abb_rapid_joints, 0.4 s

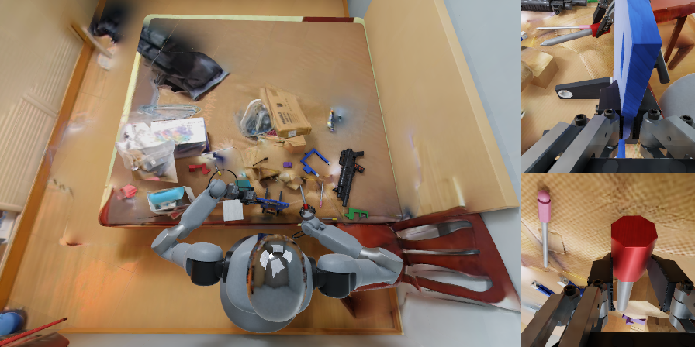R joints -53 34 -33 114 -111 30 -55, 341 -238 67, 50 -8 -86, -27 93 -24, 30. L joints 52 -46 5 -97 -14 0 64, 322 34 185, -9 -86 -50, -99 11 -1, 8. Camera 68 44 1454, 32 2 -95, 8 -100 1
T_ROB_R: MoveAbsJ [-53.1,34.2,-33.0,113.6,-110.8,30.4,-55.4], vmax, fine, tool0;
T_ROB_R: g_MoveTo 29.9;
T_ROB_L: MoveAbsJ [52.0,-46.5,4.6,-97.0,-14.4,0.3,64.4], vmax, fine, tool0;
T_ROB_L: g_MoveTo 8.1;

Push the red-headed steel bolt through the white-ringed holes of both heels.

T_ROB_R: MoveAbsJ [-44.4,31.2,-45.0,116.2,-132.5,40.9,-43.3], vmax, fine, tool0;
T_ROB_R: g_MoveTo 0.0;
T_ROB_L: MoveAbsJ [52.0,-46.5,4.9,-96.9,-14.0,0.6,64.3], vmax, fine, tool0;
T_ROB_L: g_MoveTo 0.0;
